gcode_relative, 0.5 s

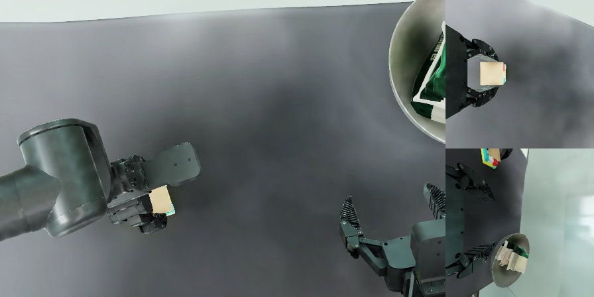R 268 -235 210, 81 9 -58, 13 -99 2, 105. L 292 115 78, 6 -20 -98, -96 -28 0, 66. Camera 153 6 1215, 18 -1 -98, -5 -100 0

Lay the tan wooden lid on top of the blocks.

T2 G91 G1 X0.7 Y0.5 Z-14.8 A0.0 B-0.4 C-0.5 S55.5
